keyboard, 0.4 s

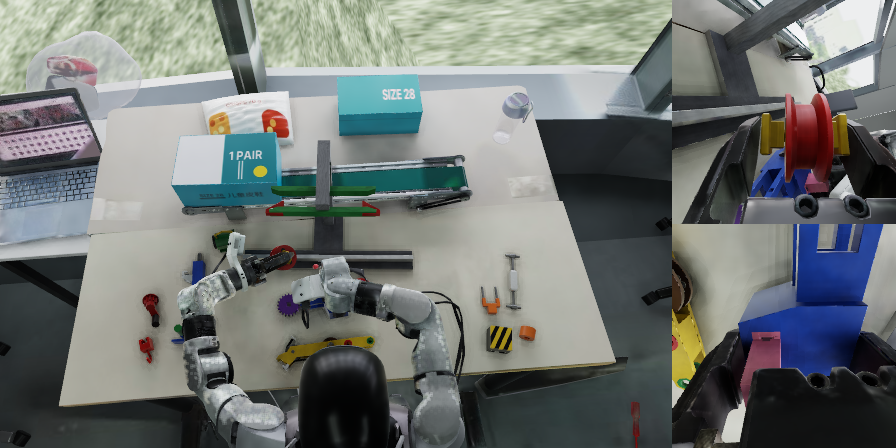R -11 1026 321, 4 100 0, -16 1 99, 60. L -124 952 397, 84 23 49, 41 -86 -30, 50. Camera 1063, -1 90 45, 100 2 0

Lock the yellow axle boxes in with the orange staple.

R> d14 r18 w2 i1 j1 x40 L> d12 i1 e1 l1 x43
